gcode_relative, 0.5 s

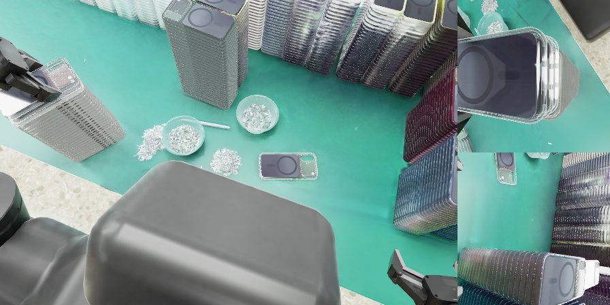R 255 -322 209, 78 23 -58, 28 -96 0, 107. L 274 467 289, 32 -19 -93, 51 86 0, 75. Camera 55 -17 854, 35 15 -92, 38 -92 0

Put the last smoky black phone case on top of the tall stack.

T2 G91 G1 X0.5 Y-1.2 Z5.9 A-0.3 B-0.3 C0.3 S106.4
